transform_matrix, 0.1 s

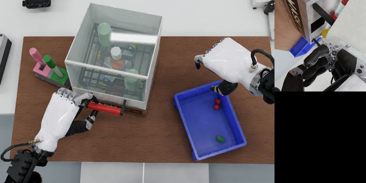R 390 -134 259, -14 47 -87, 80 57 18, 50, tips -57 105 188, -62 177 204, -63 120 151, -83 124 141, -103 129 132. L 329 129 209, 29 -88 -37, 73 -4 68, 13, tips 36 119 187, 39 170 198, 43 127 147, 64 131 139, 85 135 132. Camera 159 4 976, 26 3 -96, 2 -100 -3
right matrix: -0.582 0.800 -0.143 0.390 0.673 0.573 0.467 -0.134 0.456 0.176 -0.872 0.259; gripper: 0.050; thumb: -0.057 0.105 0.188; index: -0.062 0.177 0.204; middle: -0.063 0.120 0.151; ring: -0.083 0.124 0.141; little: -0.103 0.129 0.132
left matrix: 0.613 0.735 0.292 0.329 0.468 -0.040 -0.883 0.129 -0.637 0.677 -0.368 0.209; gripper: 0.013; thumb: 0.036 0.119 0.187; index: 0.039 0.170 0.198; middle: 0.043 0.127 0.147; ring: 0.064 0.131 0.139; little: 0.085 0.135 0.132

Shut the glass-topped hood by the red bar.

right matrix: -0.582 0.801 -0.143 0.390 0.673 0.573 0.468 -0.133 0.456 0.176 -0.872 0.260; gripper: 0.048; thumb: -0.056 0.106 0.188
left matrix: 0.597 0.746 0.295 0.328 0.471 -0.029 -0.882 0.129 -0.650 0.665 -0.368 0.184; gripper: 0.007; thumb: 0.036 0.118 0.187
